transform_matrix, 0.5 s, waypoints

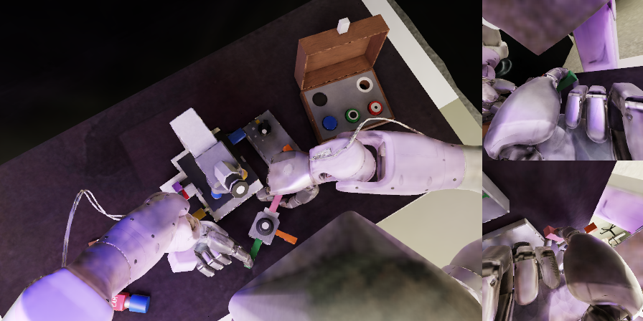R 276 -76 77, -17 23 -96, -84 -54 2, 13, tips -52 -84 193, -47 -101 192, -28 -76 100, -9 -79 93, 10 -87 83. L 194 53 84, -95 -32 -6, 1 16 -99, 20, tips -47 82 195, -47 111 195, -23 75 103, -3 77 97, 16 85 87. Camera 247 38 952, 17 -11 -98, -54 -84 0
right matrix: 0.516 -0.839 -0.171 0.276 -0.808 -0.544 0.227 -0.076 -0.284 0.021 -0.959 0.077; gripper: 0.013; thumb: -0.052 -0.084 0.193; index: -0.047 -0.101 0.192; middle: -0.028 -0.076 0.100; ring: -0.009 -0.079 0.093; little: 0.010 -0.087 0.083
left matrix: -0.325 0.005 -0.946 0.194 0.934 0.156 -0.320 0.053 0.146 -0.988 -0.055 0.084; gripper: 0.020; thumb: -0.047 0.082 0.195; index: -0.047 0.111 0.195; middle: -0.023 0.075 0.103; ring: -0.003 0.077 0.097; little: 0.016 0.085 0.087

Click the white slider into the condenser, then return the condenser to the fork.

right matrix: 0.525 -0.832 -0.179 0.277 -0.796 -0.554 0.243 -0.075 -0.302 0.015 -0.953 0.076; gripper: 0.000
left matrix: -0.332 0.007 -0.943 0.195 0.933 0.149 -0.328 0.050 0.138 -0.989 -0.056 0.084; gripper: 0.005; thumb: -0.047 0.081 0.195
